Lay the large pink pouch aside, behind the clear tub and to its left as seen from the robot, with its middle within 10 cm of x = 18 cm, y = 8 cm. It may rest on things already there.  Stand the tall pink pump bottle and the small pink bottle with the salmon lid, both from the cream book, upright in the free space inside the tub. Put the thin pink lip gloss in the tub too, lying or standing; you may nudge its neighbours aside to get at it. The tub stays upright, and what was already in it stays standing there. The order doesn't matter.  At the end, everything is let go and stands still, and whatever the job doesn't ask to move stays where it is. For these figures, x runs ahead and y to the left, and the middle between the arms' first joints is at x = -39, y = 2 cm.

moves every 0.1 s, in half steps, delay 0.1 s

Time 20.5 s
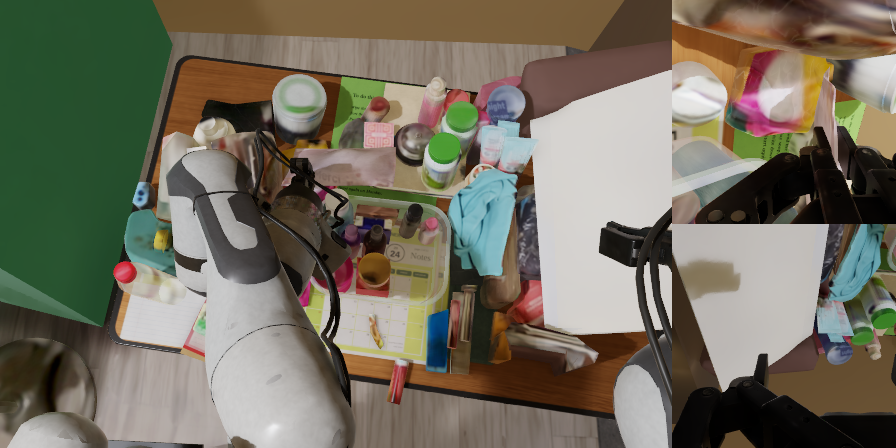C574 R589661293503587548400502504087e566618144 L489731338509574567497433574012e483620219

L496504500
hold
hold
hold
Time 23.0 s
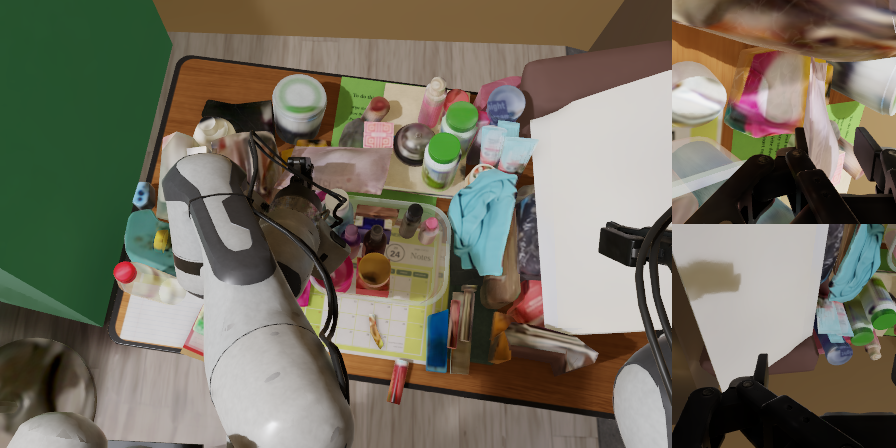C574 R589662293503588548400502503087e567617145 L489731338509573568495432574040e482620219

R459530580486486497500 L491452454
R453532591484486497500 L489454451
R452532599484486499500 L487456453
R452532601482486499500 L485454455
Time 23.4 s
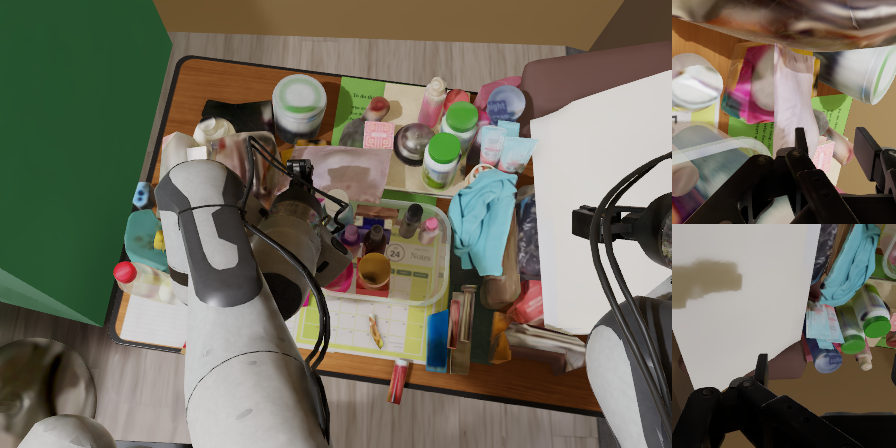C574 R583667303502590543400504496087e570607156 L489723333509572569495431572040e476613211

R452532601482486499500 L486454457
R463522580486490501500 L490466465
R463522582488488501500 L490458465494502502500e403436478
R461522582488488501500 L488444467492504504500
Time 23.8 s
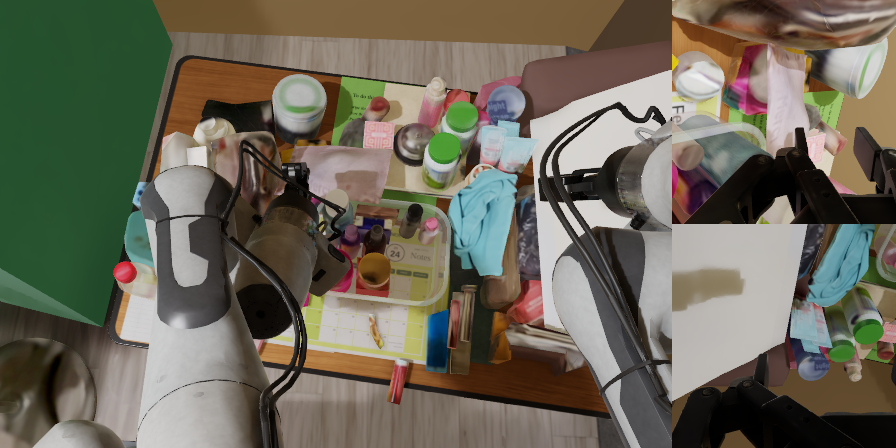C574 R578672313501593536401505490087e572598171 L488716330508572569496431572040e467606206

R455524589488486501500 L488430463492504502500
R462520574490488501500 L494452464490504501500
R460522578488488501500 L492458462488506501500
R459524582488486499500 L488452465490506503500
